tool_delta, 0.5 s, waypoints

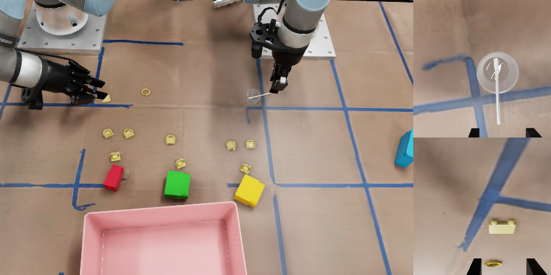R -245 760 570, 72 65 24, -31 -1 95, 36. L 227 719 578, -2 100 0, 14 1 99, 36. Camera 804, 5 87 49, 100 -6 0

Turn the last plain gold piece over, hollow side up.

R522499517500500500501 L500500500500500500499
